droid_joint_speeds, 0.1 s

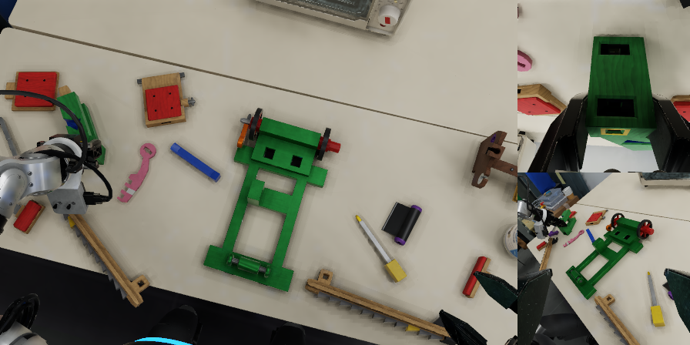R joints 21 -78 -54 9 69 49 84, 205 -273 218, 53 81 -25, 68 -58 -46, 81. L joints -58 86 -49 9 61 -50 -30, 323 290 46, 48 10 -87, -20 98 0, 37. Camera 143 -40 808, 25 6 -97, 23 -97 0

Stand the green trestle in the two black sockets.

[0.00, 0.00, 0.00, 0.00, 0.00, 0.00, 0.00, 0.00, -0.31, 0.12, 0.03, 0.02, -0.33, -0.32, -0.30, 1.00]
